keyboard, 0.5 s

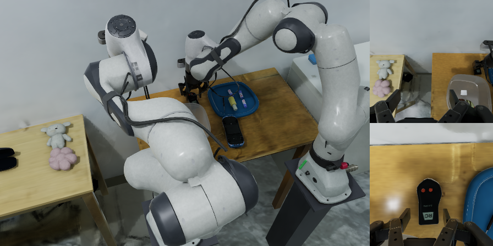R 41 1113 1095, 0 100 0, 96 0 28, 62. L -208 751 844, -15 87 48, 95 -1 31, 87. Camera 1164, 0 77 64, 100 0 0

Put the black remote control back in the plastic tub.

R> a4 f15 w4
